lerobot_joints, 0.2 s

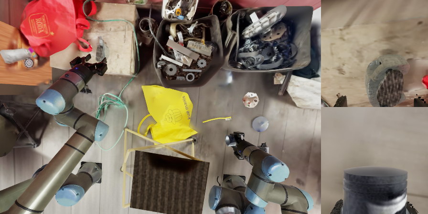R joints 80 -106 142 -127 -90 -108, 323 -389 83, 1 1 -100, -99 -14 -1, 62. L joints 66 -72 110 -170 -81 -10, 702 349 206, 67 -12 -73, 17 98 0, 72. Camera 560 18 864, -10 3 -99, 8 -100 -3
{"right_j1.pos": 80.0, "right_j2.pos": -105.6, "right_j3.pos": 141.5, "right_j4.pos": -127.0, "right_j5.pos": -89.8, "right_j6.pos": -107.6, "right_grip.pos": 71, "left_j1.pos": 66.0, "left_j2.pos": -72.1, "left_j3.pos": 109.8, "left_j4.pos": -170.4, "left_j5.pos": -81.0, "left_j6.pos": -9.7, "left_grip.pos": 83}

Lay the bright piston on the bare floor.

{"right_j1.pos": 80.3, "right_j2.pos": -108.7, "right_j3.pos": 146.5, "right_j4.pos": -128.4, "right_j5.pos": -89.7, "right_j6.pos": -108.8, "right_grip.pos": 25, "left_j1.pos": 66.0, "left_j2.pos": -72.1, "left_j3.pos": 109.8, "left_j4.pos": -170.4, "left_j5.pos": -81.0, "left_j6.pos": -9.7, "left_grip.pos": 83}
